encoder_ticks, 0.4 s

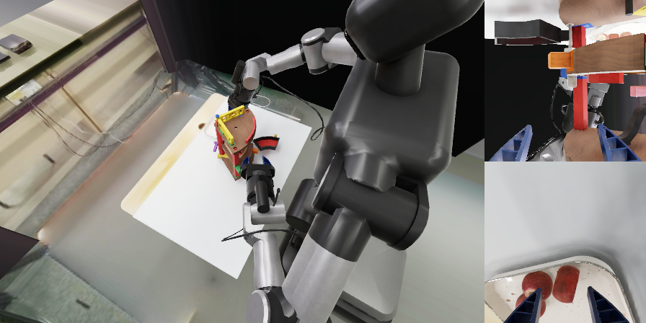R joints -61 -41 69 -52 -78 45 43, 516 -224 42, 27 11 -96, -91 35 -21, 37. L joints -5 56 -52 -123 31 7 -86, 275 9 171, 46 -80 -39, 87 50 1, 54. Camera 104 436 910, 24 -45 -86, -88 -47 0
1359,1579,2832,1457,1158,2558,2534,37,1990,2683,1461,654,2398,2131,1074,54

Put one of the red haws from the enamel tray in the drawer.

1361,1616,2823,1524,1140,2547,2490,37,1990,2683,1461,654,2398,2131,1074,55
